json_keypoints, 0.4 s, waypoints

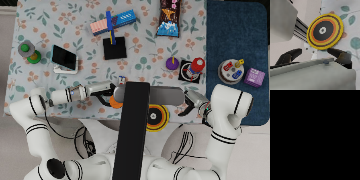R 271 -190 93, -42 65 -64, 87 9 -48, 52, tips -3 66 131, -2 138 138, -12 91 82, -30 90 78, -49 95 76. L 276 64 111, -70 -71 0, 71 -70 0, 19, tips 15 76 132, 18 119 138, 22 87 83, 39 88 76, 57 95 71. Camera 70 -19 1449, 20 1 -98, 5 -100 0
{"right": {"points": [322.2, -267.4, 169.5, 240.2, -193.3, 110.6, 302.8, -186.6, 75.8], "thumb": [-3.2, 66.1, 131.1], "index": [-2.3, 137.7, 138.0], "middle": [-11.7, 90.8, 82.0], "ring": [-29.8, 90.2, 78.1], "little": [-49.0, 95.4, 76.0]}, "left": {"points": [359.9, 150.0, 111.3, 289.6, 50.8, 111.1, 261.9, 78.0, 111.1], "thumb": [15.3, 75.7, 132.1], "index": [18.0, 118.9, 138.3], "middle": [21.6, 87.0, 83.3], "ring": [38.6, 88.2, 76.2], "little": [56.6, 94.5, 71.1]}}

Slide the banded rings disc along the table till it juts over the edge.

{"right": {"points": [276.6, -315.8, 151.7, 226.7, -209.6, 118.3, 258.4, -213.3, 88.1], "thumb": [-3.8, 77.7, 129.0], "index": [-2.0, 126.8, 135.5]}, "left": {"points": [359.6, 149.5, 111.7, 282.3, 57.2, 111.7, 268.1, 71.2, 111.7], "thumb": [15.3, 75.4, 132.1], "index": [18.0, 118.8, 138.3], "middle": [21.5, 87.0, 83.2]}}
